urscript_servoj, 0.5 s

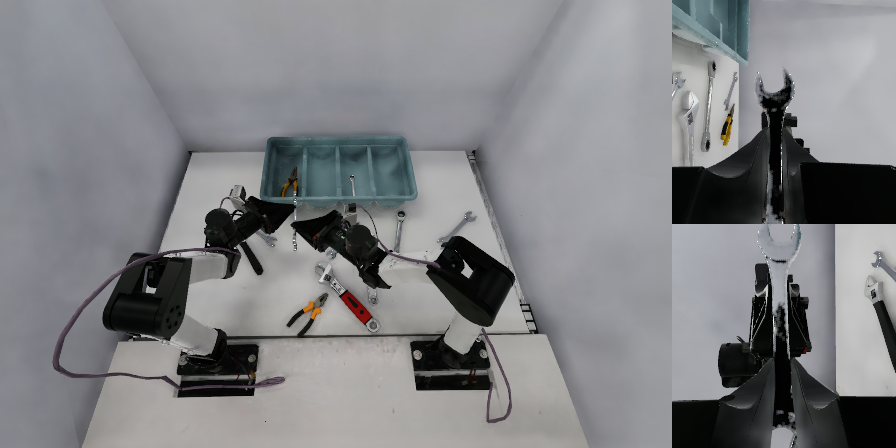R joints 49 102 43 56 0 90, 299 93 189, 66 75 -4, -3 -3 -100, 14. L joints -9 91 29 59 37 -90, 357 120 188, 70 -72 -2, 3 0 100, 12. Camera -109 9 852, 53 -2 -85, -2 -100 1
servoj([0.8614, 1.7752, 0.7525, 0.9770, 0.0077, 1.5749]) # right
rq_move(217) # right
servoj([-0.1515, 1.5843, 0.5076, 1.0379, 0.6488, -1.5648]) # left
rq_move(223) # left

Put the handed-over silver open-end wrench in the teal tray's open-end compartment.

servoj([0.8612, 1.7746, 0.7551, 0.9866, 0.0045, 1.5704]) # right
rq_move(255) # right
servoj([-0.1523, 1.5896, 0.5060, 1.0457, 0.6692, -1.5651]) # left
rq_move(144) # left
